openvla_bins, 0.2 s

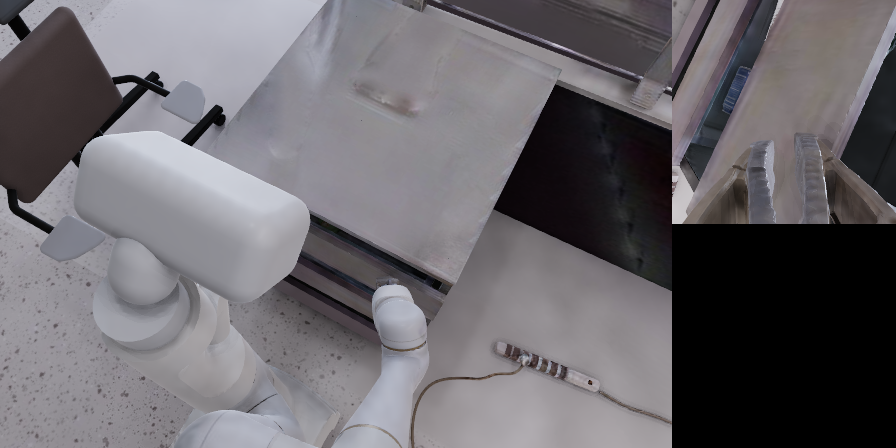R 107 137 1154, -5 -26 96, -5 -96 -26, 14. Camera 970, 0 -42 -91

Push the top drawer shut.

129 126 129 128 128 129 20
